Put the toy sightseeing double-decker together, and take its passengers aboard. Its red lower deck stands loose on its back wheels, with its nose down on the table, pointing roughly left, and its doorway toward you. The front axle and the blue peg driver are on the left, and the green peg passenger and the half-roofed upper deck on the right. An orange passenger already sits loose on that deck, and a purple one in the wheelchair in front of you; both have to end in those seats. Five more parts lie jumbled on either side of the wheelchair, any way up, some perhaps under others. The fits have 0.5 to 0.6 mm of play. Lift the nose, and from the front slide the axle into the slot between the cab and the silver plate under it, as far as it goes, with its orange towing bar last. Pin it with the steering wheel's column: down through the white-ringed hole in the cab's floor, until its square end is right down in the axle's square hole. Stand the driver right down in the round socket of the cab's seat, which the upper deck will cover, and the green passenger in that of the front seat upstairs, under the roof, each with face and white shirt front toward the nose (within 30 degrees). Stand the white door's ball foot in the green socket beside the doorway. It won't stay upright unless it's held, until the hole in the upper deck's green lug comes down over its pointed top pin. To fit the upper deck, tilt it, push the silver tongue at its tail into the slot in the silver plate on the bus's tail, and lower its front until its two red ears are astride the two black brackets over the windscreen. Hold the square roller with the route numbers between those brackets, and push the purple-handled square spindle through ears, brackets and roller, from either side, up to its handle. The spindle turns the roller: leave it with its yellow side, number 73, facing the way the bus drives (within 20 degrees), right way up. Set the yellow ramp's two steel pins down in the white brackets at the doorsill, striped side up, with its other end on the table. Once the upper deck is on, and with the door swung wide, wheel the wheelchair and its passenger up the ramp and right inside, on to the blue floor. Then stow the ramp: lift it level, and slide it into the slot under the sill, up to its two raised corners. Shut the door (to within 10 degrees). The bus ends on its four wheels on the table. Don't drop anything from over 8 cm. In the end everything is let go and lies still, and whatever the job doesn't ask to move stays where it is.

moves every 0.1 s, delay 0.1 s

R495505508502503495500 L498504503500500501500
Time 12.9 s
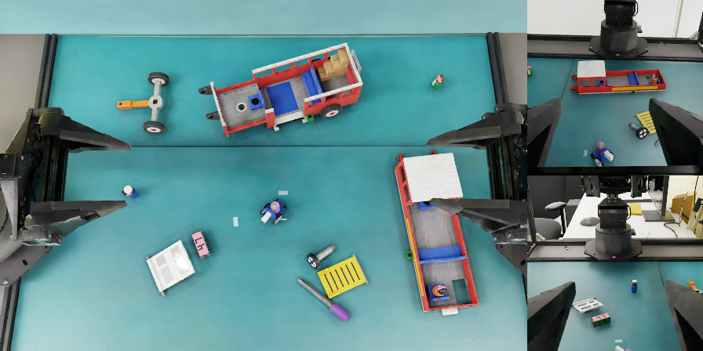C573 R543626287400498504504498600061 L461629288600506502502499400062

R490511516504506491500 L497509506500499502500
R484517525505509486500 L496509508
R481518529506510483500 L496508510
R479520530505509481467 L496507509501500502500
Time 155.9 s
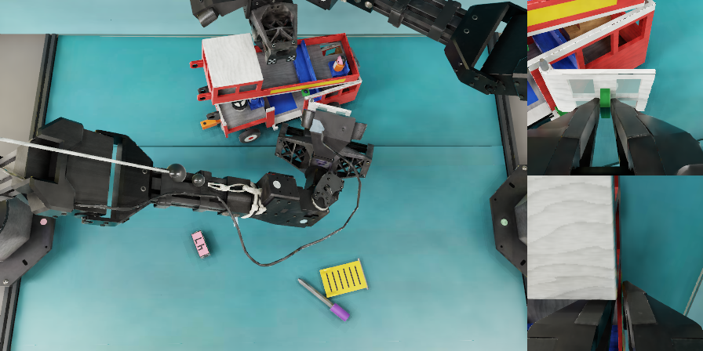C573 R499676357489599493477504597003 L528690333524545586596500473006

R504491498501497501498
R505491495501495501498
R505492495501495501498
R504491495501495502498
R505491495501496502498
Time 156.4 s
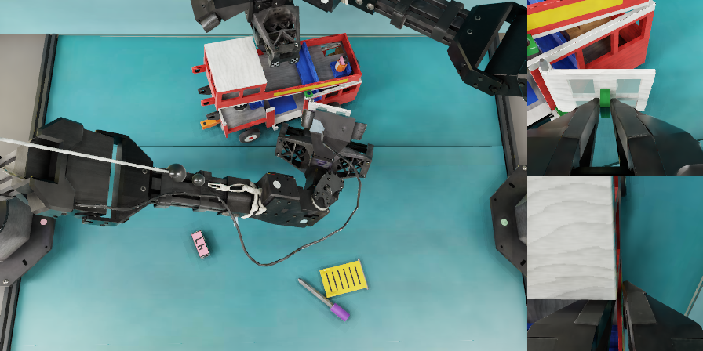C573 R500676355489599493473504596003 L528690333524545586596500473006

R505494497500497501499
R503498497
R503500498500498499499
R503501498
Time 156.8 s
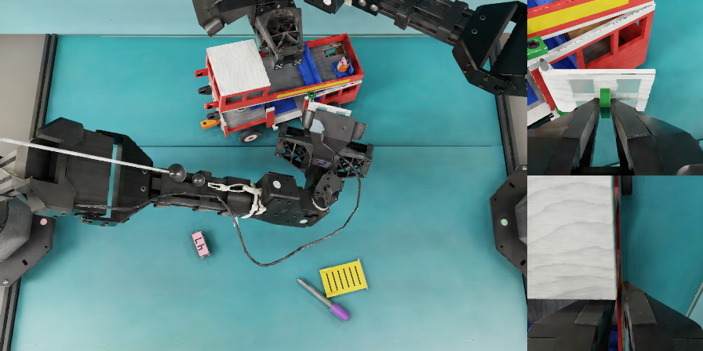C573 R501676355489599493471504596003 L528690333524545586596500473006

R503500498
R503499498
R502500498
R503500499
R503499499
R503499499
R502498499
R501497500
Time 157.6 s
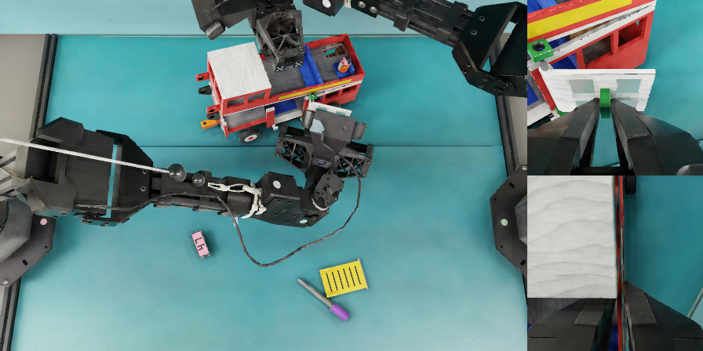C573 R501677354490599493469504595003 L528690333524545586596500473006

R501497501
R501497501
R501497501
R501498500
R501498500
hold
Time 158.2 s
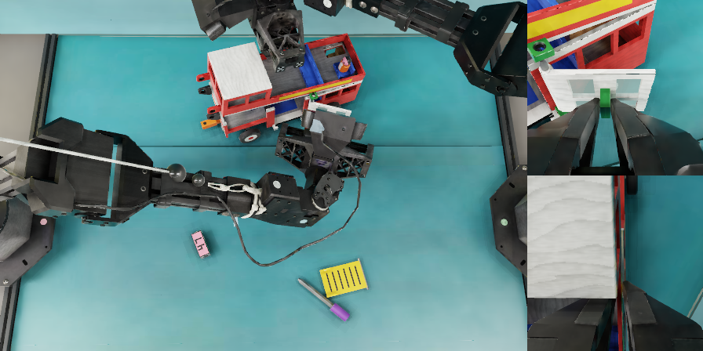C573 R501677354490599493469504595003 L528690333524545586596500473006

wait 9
L500500501498500500495
L499501502496500500495
L500499501497500500495
hold
hold
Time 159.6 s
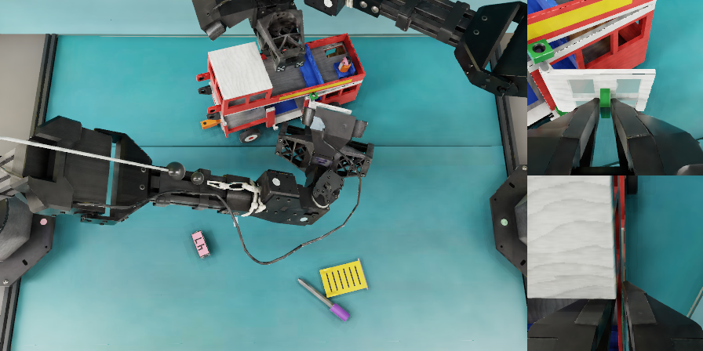C573 R501677354490599493469504595003 L528690333525546585596500472006

hold
hold
hold
hold
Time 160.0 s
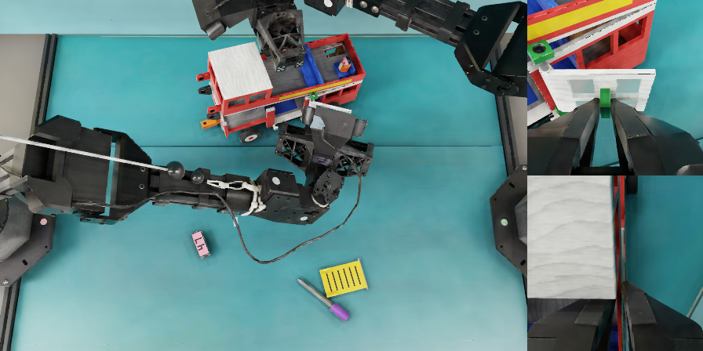C573 R501677354490599493469504595003 L528690333525547585596500472006

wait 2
R500503500
R500506502499500499499
R499509501
R499511502499501498499
R499513502500501496499
R499516502500501493499
R499517502500501493499
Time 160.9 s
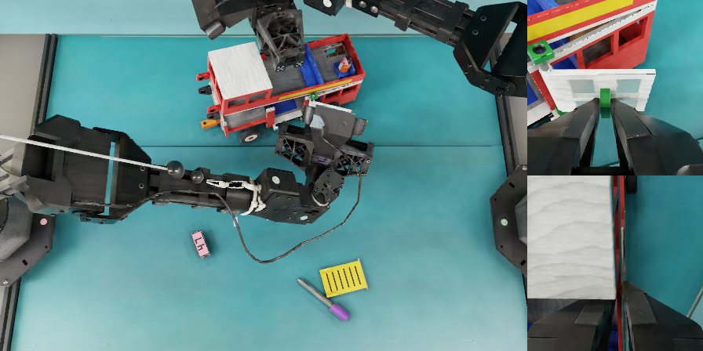C573 R501677354491599493469504595003 L528690333524547585596500472006

R499517501501500493499
R500518501501501492499
R499517501501501492499
R499513500501500493499
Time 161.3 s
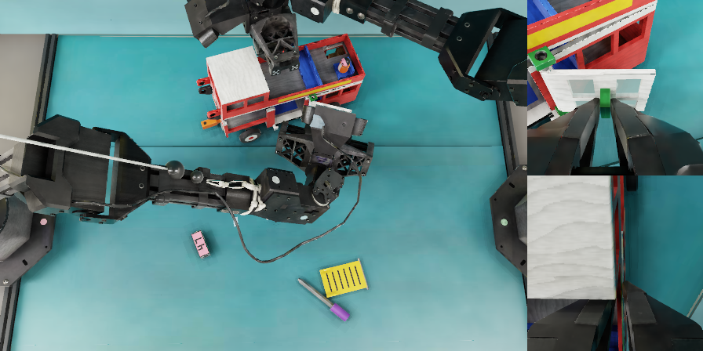C573 R501679354498600494470505595003 L528690333525547585596500472006

R500508500502499493499
R500507500502499495499
R500508500501500496498
R499509500
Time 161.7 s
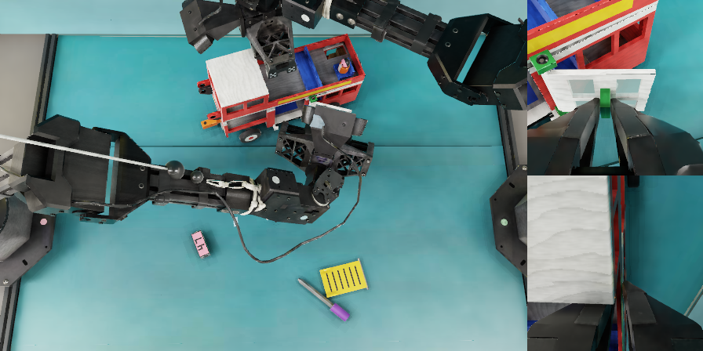C573 R501680354503600496470505595003 L528690333525547584596500472006

R499509500
R499509500
R499509500
R499509500
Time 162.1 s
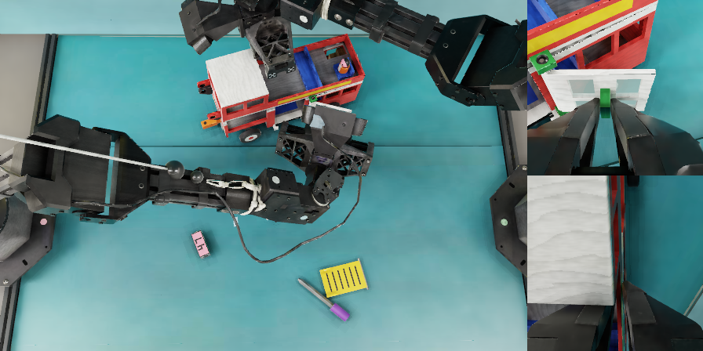C573 R501680354504600496470505595003 L528690333525548584596500472006

R500507500
R500505500
R500503500
hold
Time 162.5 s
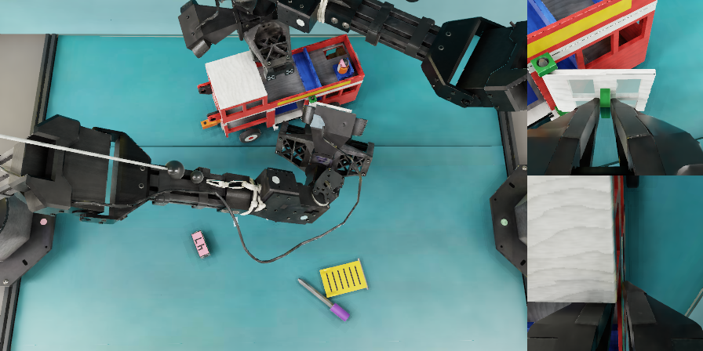C573 R501681354505600497470505595003 L528690333525548584596500472006

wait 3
R500500500500500500514
R500500500500500500514
R500500500500500500510
hold
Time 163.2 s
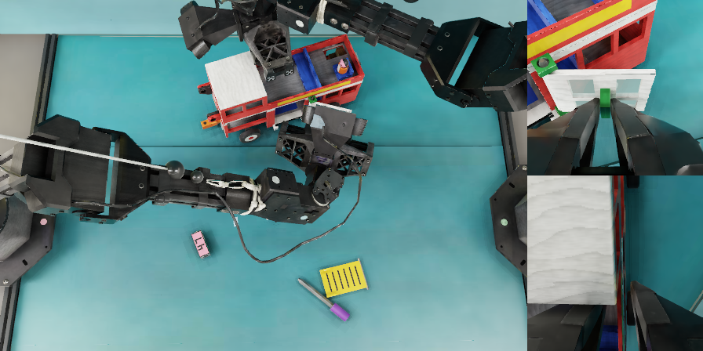C573 R501682354505600497470505595014 L528690333525548584596500472006

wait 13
L500501500500500500517
L500500501500500500517
L500500500500500500513
L501498500
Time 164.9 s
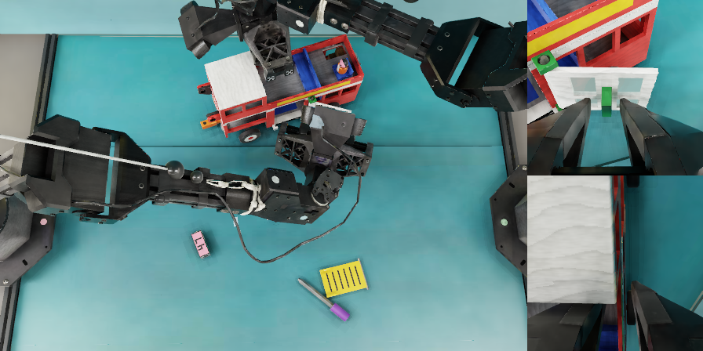C573 R501682354505600497470505595015 L527691333524548584596500473020

L501498500
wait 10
L502506504
L503511508500500501500
L503502502
L502492495500500499500
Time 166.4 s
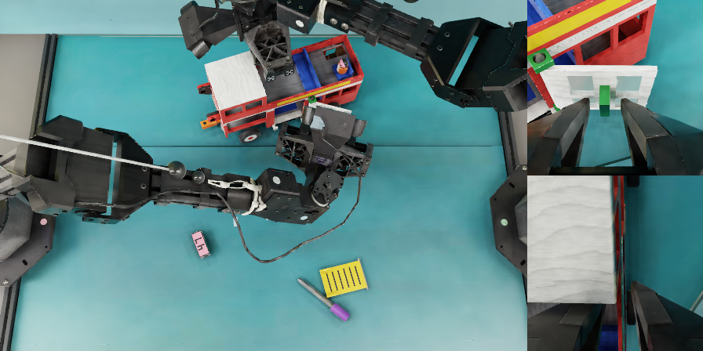C573 R501682354505600497470505595015 L528692333524548584596500472021

L500489492
L499488491
L498488490
L499490490
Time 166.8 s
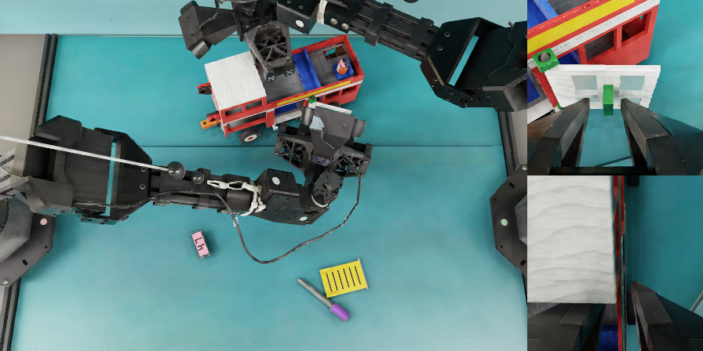C573 R501682354505600497470505595015 L527691333524548585596501473021

L500491493
L500493495
L500493497
L501493497
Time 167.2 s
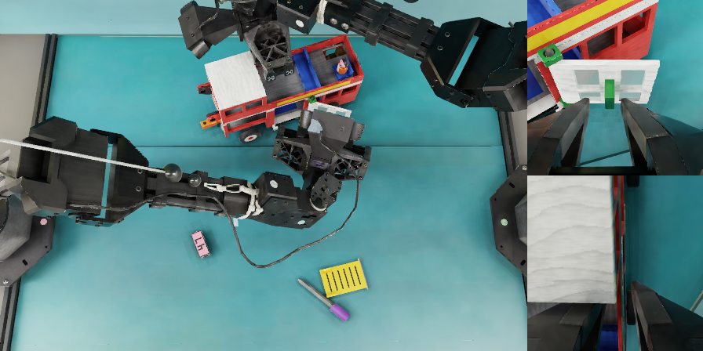C573 R501682354505600497470505595015 L526690332524548585596501472021

L501494497
L501494497
L502495497
L501497498
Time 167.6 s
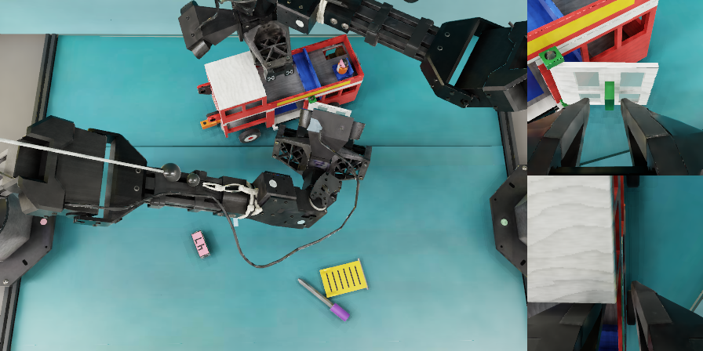C573 R501682354505600497470505595015 L526689331524548584596500472021

L501498499
hold
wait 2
L495497492
L490496485500500501500
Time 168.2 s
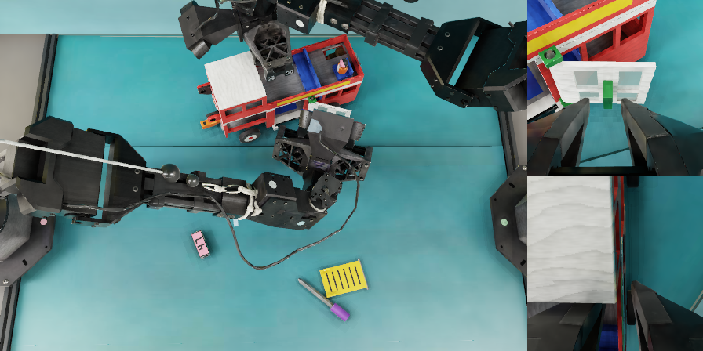C573 R501682354505600497470505595015 L526689331524548584596500473021

L490496482499504507500
L490499485498507513500
L489501489497509517500
L488502490496510519500
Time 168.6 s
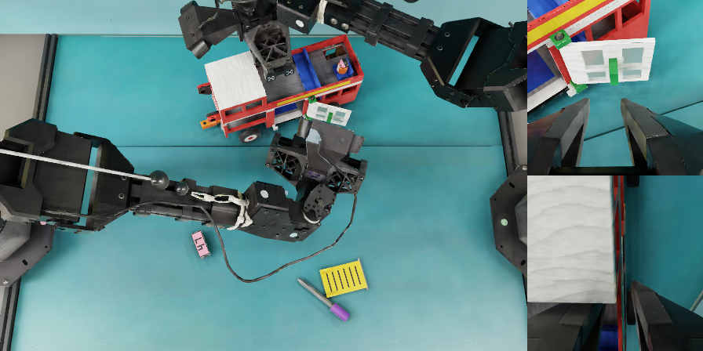C573 R501682354505600497470505595015 L523687325524551582594509467021

L487502489495511519513
L486502487495512519513
R498485501501499502500 L485502484495513519507
R497471501502499503500 L484503484495513518500
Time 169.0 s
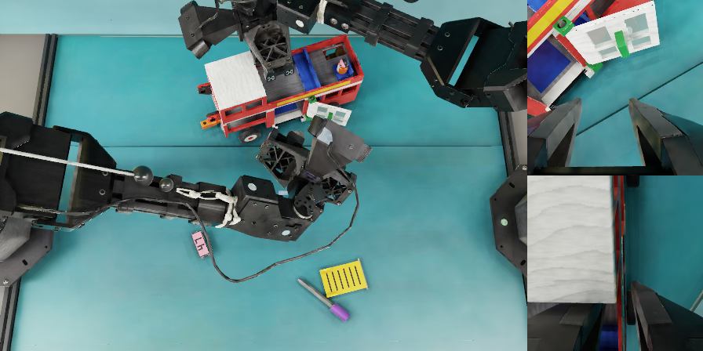C573 R501682354505600497470505595015 L519686321522561576584529453033

R493460500503499506500 L486504486496511515500
R490456498504498508500 L488504488496510513500
R488457496505498509500 L488504489496509512500
R491470496504498507500 L491504493497506508500
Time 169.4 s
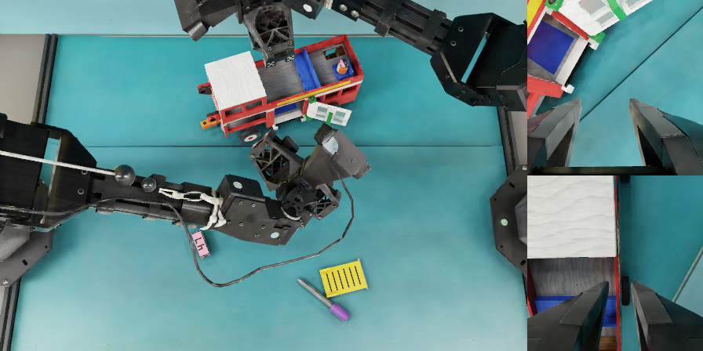C573 R500669354499600500469500595015 L514686316520568571570541441033

R490470490504498506515 L490504491497507509500
R490468485504498506515 L488505488496511512500
R491471485504499506509 L489505489497509510500
R493476484505507504500 L487504487496511511500
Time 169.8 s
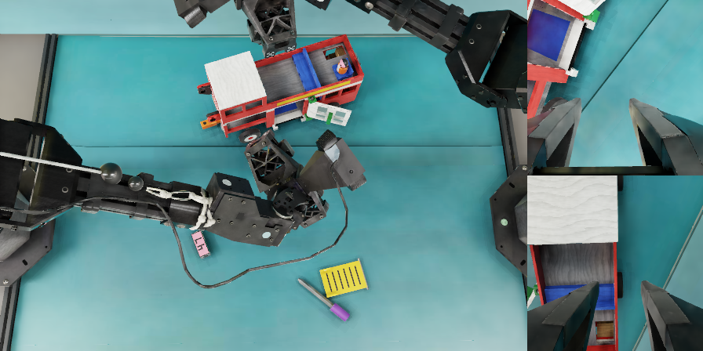C573 R497658352491600504468493595029 L510686313518573566558547433033

R495481483506515503500 L484506485495513514500
R497484480507518502500 L482505483494515515500
R497483476508518503500 L481506482494516514500
R499483473508519504500 L480506481494517514500
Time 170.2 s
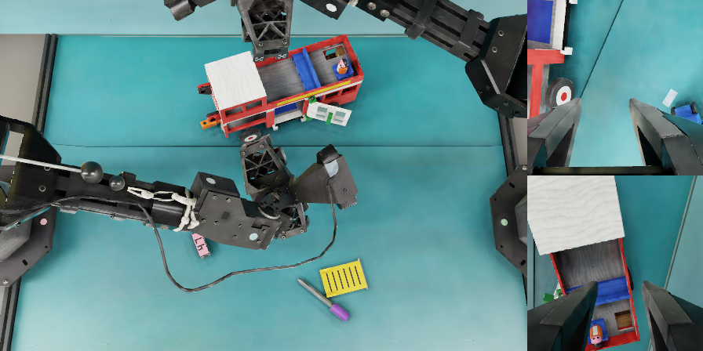C573 R496649347488598514488484598030 L505686308517579559537551422033

R500483473508520504500 L480507481494517514500
R502485471508519504500 L480507482494517514500
R503488469508518505500 L480508482493517513500
R504490465508518506500 L480509482493517513500
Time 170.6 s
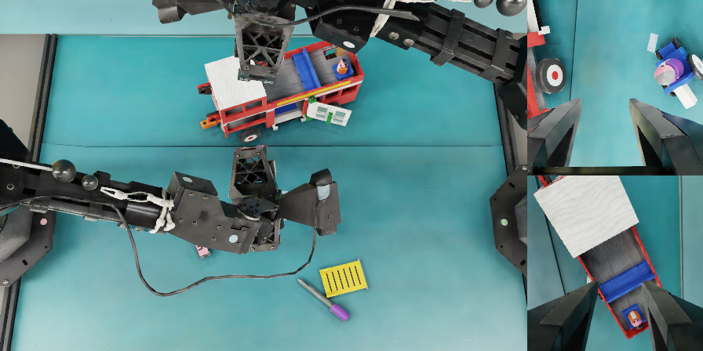C573 R497642338487596526515476596030 L498687302515585550509549414033

R505492463508518506500 L480508482493517512500
R506495461508517507500 L480509482493517512500
R507497460508516508500 L481509483493517511500
R505500471506510505500 L487509487495512508500
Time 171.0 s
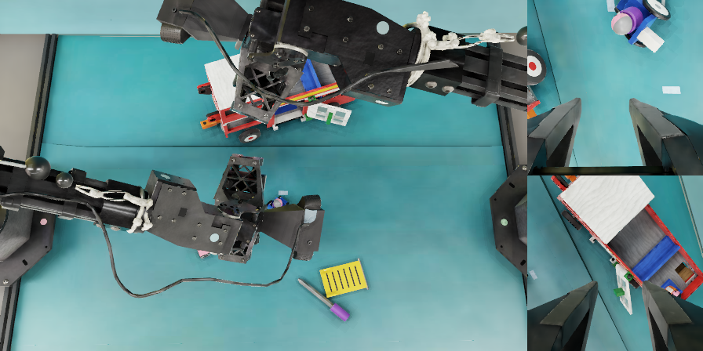C573 R500637325486592537540471587030 L492687296512591541483542411033

R506503472506509505500 L488508488495511507500
R508505469507510506500 L487509488495513507500
R507506470507509506500 L488509489495512507500
R507507464506507507500 L488509489495511507500
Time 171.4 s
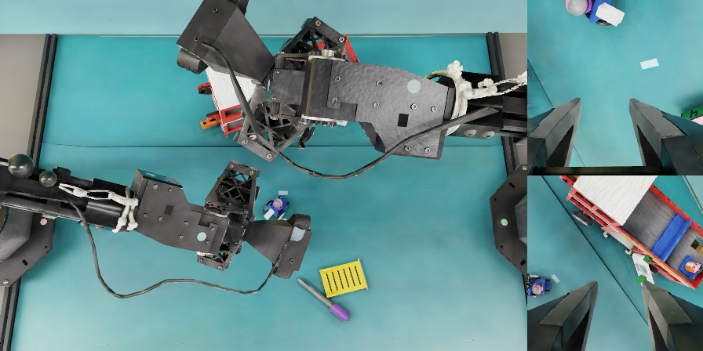C573 R503635315483587545555470578030 L488688292510594534465535413033

R509510464507507508500 L487509488494512507500
R509511464507507508500 L487510489494512506500
R509513463507506509500 L488510491495511506500
R510515462507505509500 L489510492495511506500
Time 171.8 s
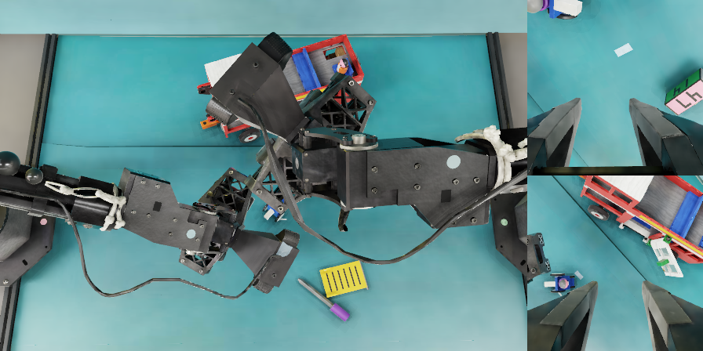C573 R507635302478582553567474569030 L484688288509596527449527418033

R511516462507504510500 L488510493494511506500
R507514474506501506500 L491509495496507504500
R507516474505500506500 L492509496496507504500
R509519473505501508500 L491510496495509505500
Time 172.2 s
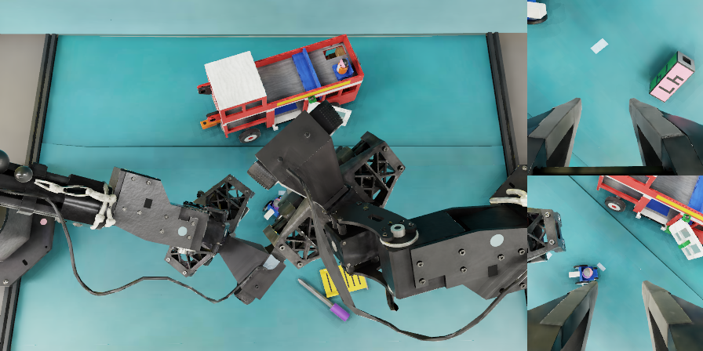C573 R511638290471576558574480564030 L481689286507597521437521425033

R511522465506501510500 L490510495494511505500
R507519471506499506500 L492509498496506504500
R507521473505498507500 L492509498496506504500
R509523473505499509500 L492510497495509504500
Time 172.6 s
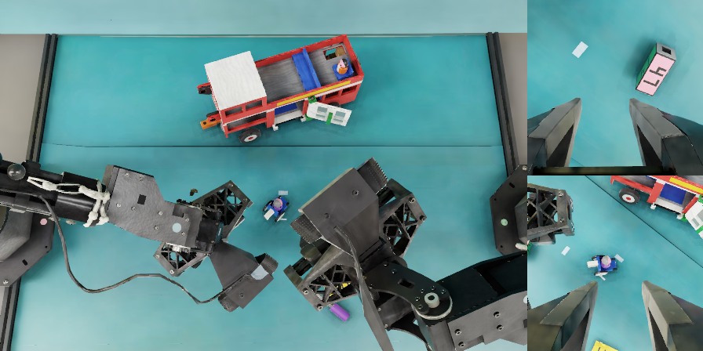C573 R514642280463571560578488561030 L479689283506599516427515433033

R512527467505498510500 L491511497494510505500
R508522473505496506500 L493510498495507504500
R508524476505496506500 L493510499495506504500
R509529477504497508500 L493511498495508504500
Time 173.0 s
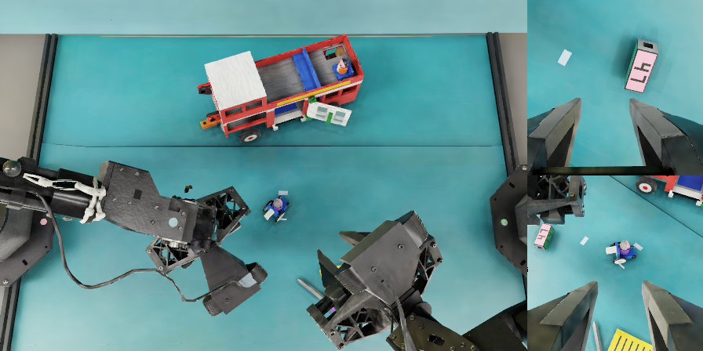C573 R518647271454565561579497561030 L477690281504599510418509443033

R511534471504495509500 L493510498495510504500
R509529475505495506500 L493510499496507503500
R509533478506495505500 L494510499496505503500
R510538479505495506500 L494510499496505503500
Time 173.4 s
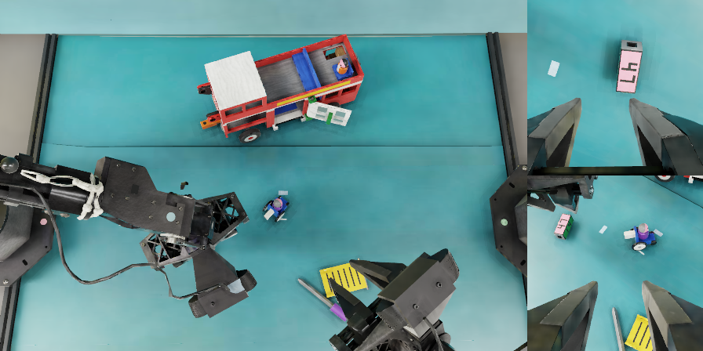C573 R522654262445558560577508563030 L475691280503600505411505454033

R512543476505494506500 L495510499496505503500
R509536480506494504500 L495509500496503503500
R510537483505494504500 L494512498497501502500
R511541484504494505500 L493514496498500502500
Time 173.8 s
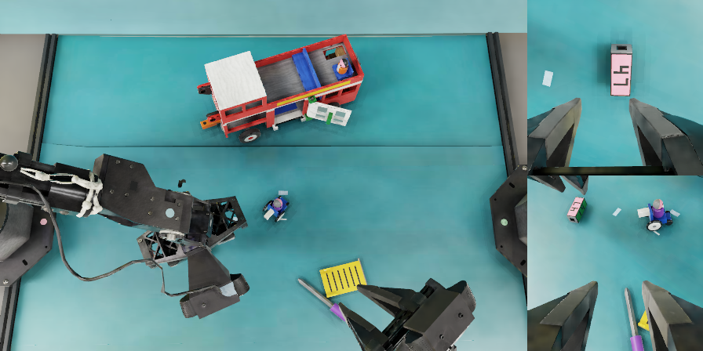C573 R525663255438553558574516565030 L474691279502600502408502461033

R513546482504493506500 L492516494498500502500
R510536487505494503500 L493514494498500503500
R510537490508493499500 L494512496499500503500
R511542492511493496500 L496510497
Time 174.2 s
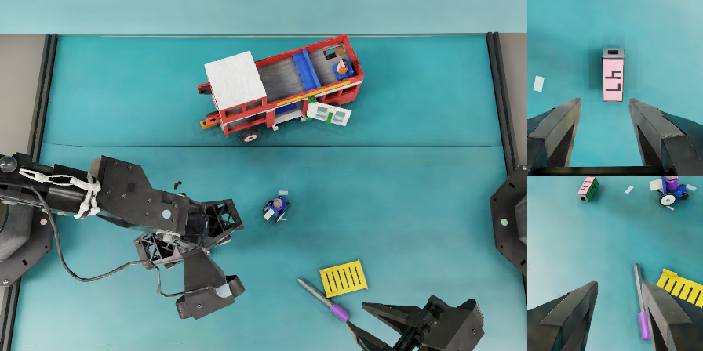C573 R529673250431548554569523568030 L473693278502600501408502461033

R513547491512493495500 L496510498
R511536493510495495500 L496510498
R508532496510495495500 L496510498
R507532498510496495500 L497509499
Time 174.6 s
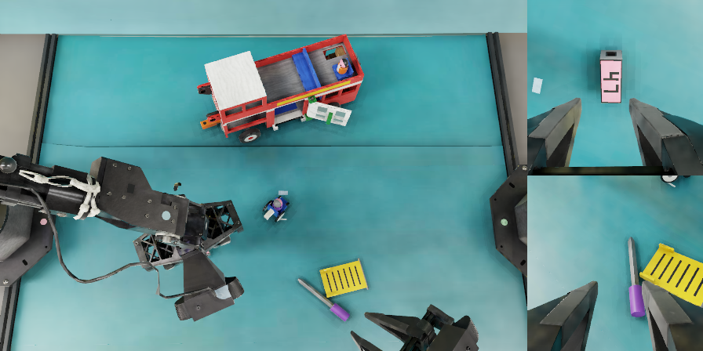C573 R531683247430547554566516573030 L472693278501600501408501461033

R507532498510496495500 L498507499
R506528497509496495500 L498504500
R504523496508497496500 L499502500
R503520497507497497500
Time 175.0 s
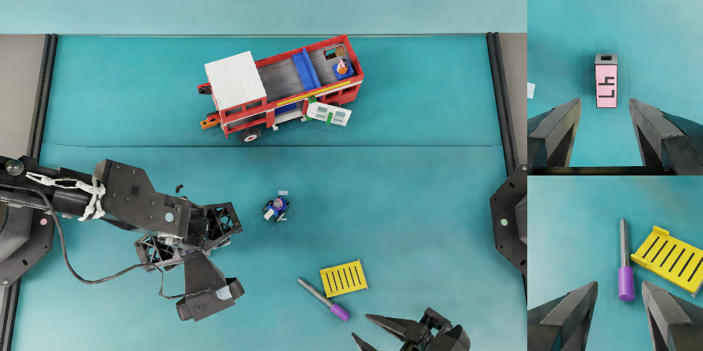C573 R533691246430546555565508575030 L472695277500600500408500461033

R504519499507497497500
R504517501507498497500
R504517500507498498500
R504517501507498498500
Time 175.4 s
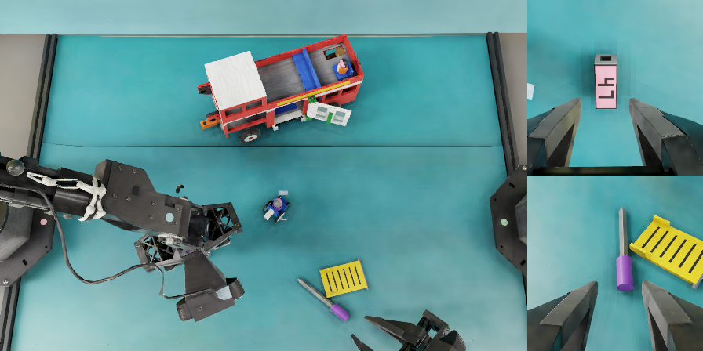C573 R534694245431546556565504576030 L472695277499600500408499461033

R504516501506497498500
R503512501505498498500
R503510501504498498500
R503510501504498499500
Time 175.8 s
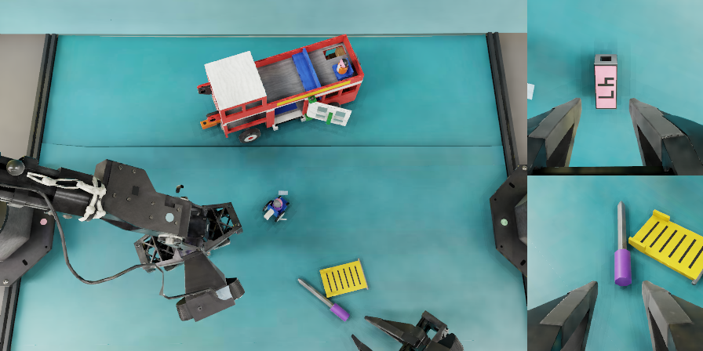C573 R534696245431545556564502577030 L472695277499600500408499461033

R503510501504498499500
R503509501505498499500
R503509501505498498500
R502506501503499499500
R501503501
R501502501
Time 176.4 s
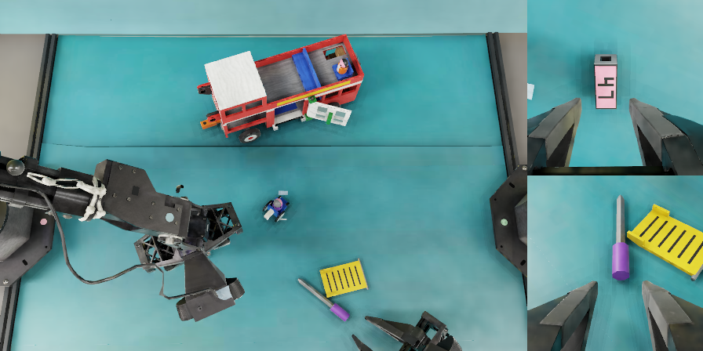C573 R534698245431544557563499577030 L472695277499600500408499461033

hold
hold
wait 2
R499500506497501496500 L500507503
R497499512494501492500 L500514506499499500500
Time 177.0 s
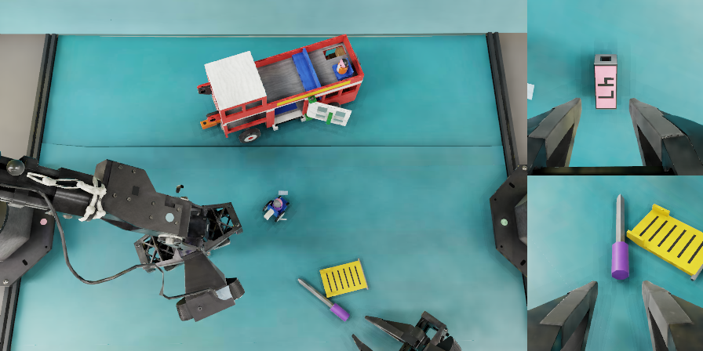C573 R535698245431545557563498578030 L472696277499600500408499461033

R494498513490502489500 L500516505
R492498513488502488500 L500515505
R493499509489502490500 L501513503
R495499507490501492500 L500512502
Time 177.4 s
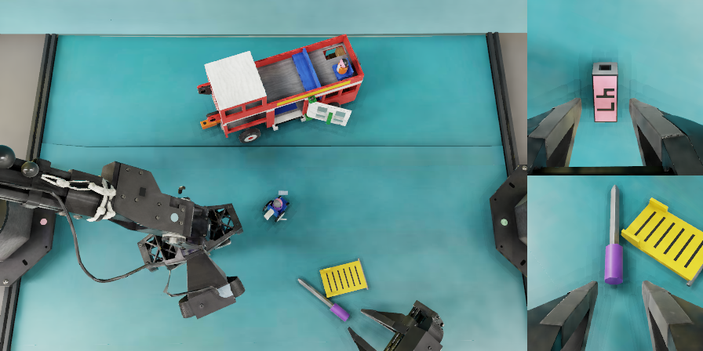C573 R533699248438559552563498578030 L471701278499600499408499461033

R494502506494501495500 L500508501
R494504506496501498500 L500505500500501499500
R494505506 L500503499
R494507506 L500502498
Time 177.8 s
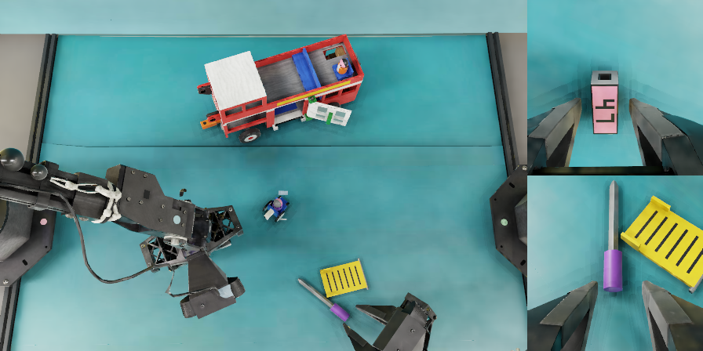C573 R532700249441565548563499578030 L471704278499600499408499461033

R495507506 L500501498
R494506504
R494506501499500500500
R493504500
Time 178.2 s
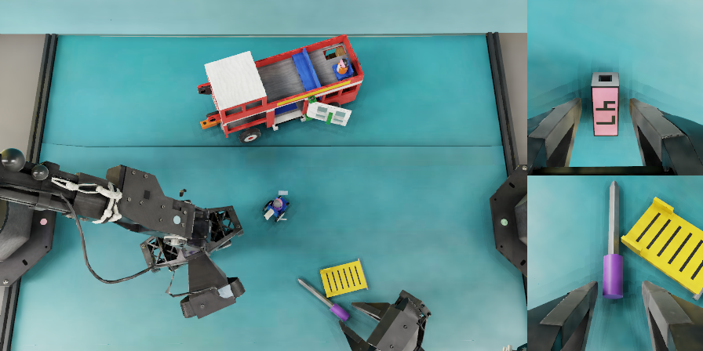C573 R530702250441565548562499578030 L471704278500600499408499461033

R494502499
R495500500
R496499500
R496499500
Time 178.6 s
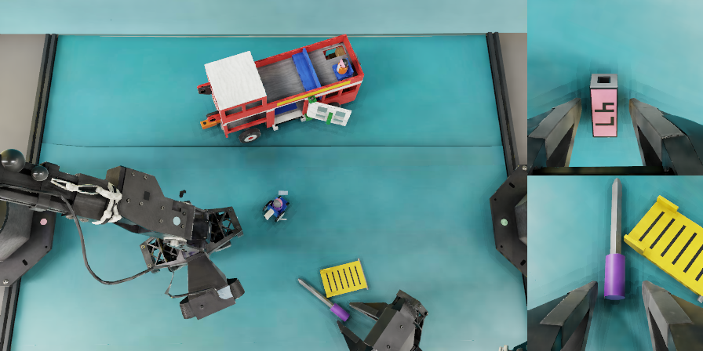C573 R530703250441566547562499579030 L471704278500600499408499461033

R496499500
R496499500
R498499499
hold
hold
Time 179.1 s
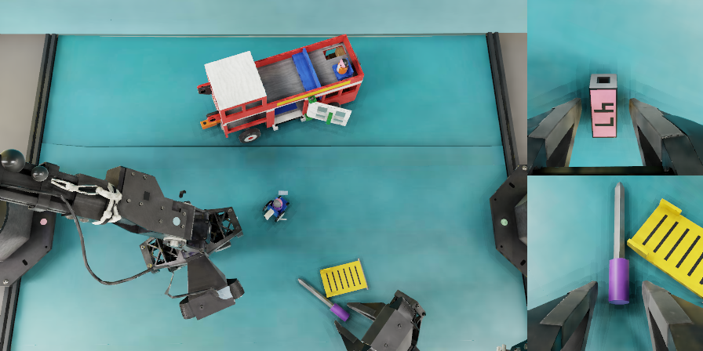C573 R529703250441566547563500578030 L471704278500600499408499462033

hold
R500500500500500501470 L501500500500500500467
R500500500500500501470 L501500500500500500467
R500501500500500500484 L500500500500500500480
R501501500500500499488 L500500500500500500484
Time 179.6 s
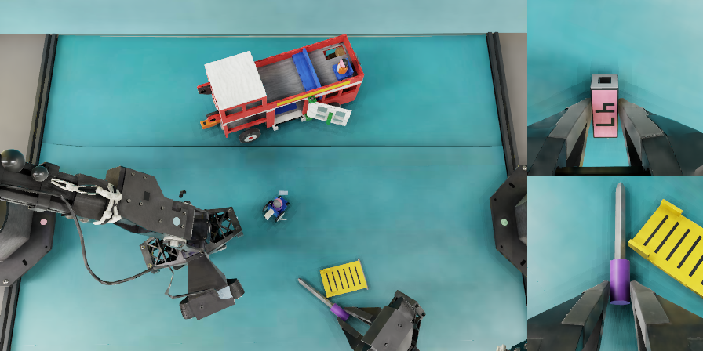C573 R529703250441566547563501578013 L471704278500600499408499462017

R501501501500500500488 L500500500500500500484
R501500501500500500488 L500500500500500500484
R501501501
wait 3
R500488503498501502490 L500490504500499497490
R500475506496501504490 L501480508499498494490
R495469507490504503490 L501479511499491491490
R490470506486506500490 L501484513500484488490
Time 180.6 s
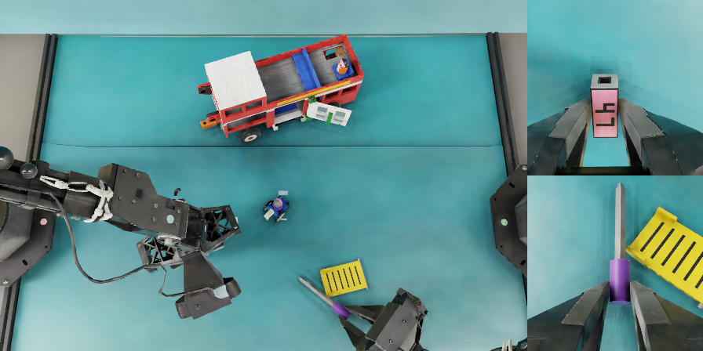C573 R528699251440566545563505577013 L471701278503600499408503460017

R490478507483507495490 L500490513500480487490
R491482506480508493490 L500491513499481486490
R489483505478507494490 L500491513498481486490
R488483504477507496490 L500491515497481487490
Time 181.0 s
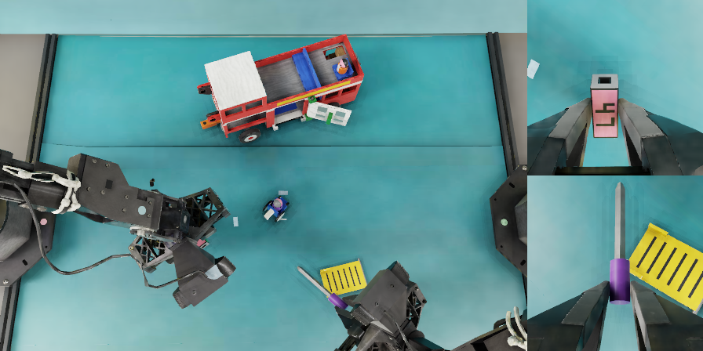C573 R527693254449578536570513570013 L471698281518598500421515441017

R488484507476507498490 L499492515496481487490
R489486508476506498490 L499492515496481487490
R487486510476506501490 L499493515495481487490
R486486512476506503490 L499493516494481487490
